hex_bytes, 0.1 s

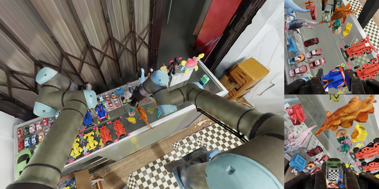R -69 751 367, -50 87 5, -11 -1 -99, 29. L -270 724 341, 41 91 3, 8 0 -100, 44. Camera 897, 0 88 48, 100 0 0

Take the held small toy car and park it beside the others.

8F87497548757FB8C2FFF7E27FD7E3800800800804
